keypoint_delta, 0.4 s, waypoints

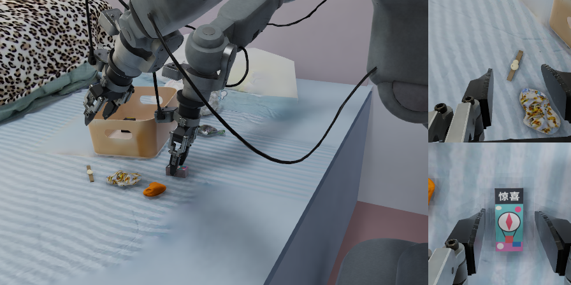R -90 479 969, -22 97 7, 32 0 95, 44. L -252 333 908, -48 77 42, 65 0 76, 42. Camera 499, 0 39 92, 100 0 0

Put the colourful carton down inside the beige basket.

R500501499509501521495501480 L500500500503500503497500497
